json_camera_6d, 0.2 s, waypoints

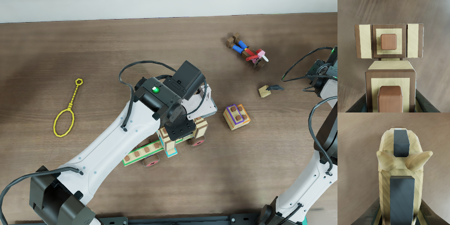R 534 -138 967, 43 -28 86, 79 57 -21, 24. L 34 28 745, 24 24 94, 41 86 -32, 31. Camera 896, 0 -35 -94
{"right": {"position": [0.534, -0.138, 0.967], "rotation": [0.432, -0.770, -0.469, 0.791, 0.573, -0.214], "gripper": 0.024}, "left": {"position": [0.034, 0.028, 0.745], "rotation": [0.882, -0.459, -0.111, 0.406, 0.857, -0.318], "gripper": 0.031}}

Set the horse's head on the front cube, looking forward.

{"right": {"position": [0.534, -0.138, 0.967], "rotation": [0.431, -0.771, -0.469, 0.792, 0.573, -0.213], "gripper": 0.000}, "left": {"position": [0.035, 0.031, 0.760], "rotation": [0.890, -0.451, -0.066, 0.406, 0.850, -0.335], "gripper": 0.000}}
